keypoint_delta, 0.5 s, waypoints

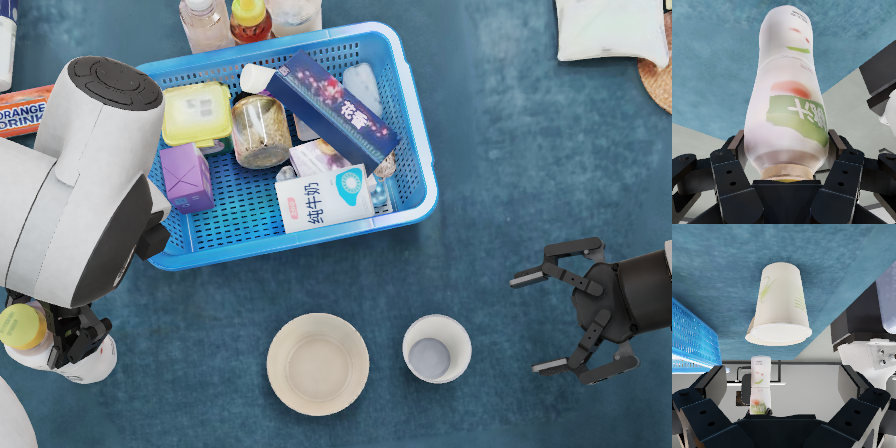R 205 881 159, -85 49 -17, 19 -1 -98, 85. L -290 810 140, -41 82 -41, 69 -2 -72, 57. Camera 1031, 0 96 29, 100 0 0

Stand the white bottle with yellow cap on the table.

R500502500500500504502499496 L495549497485500512508497486
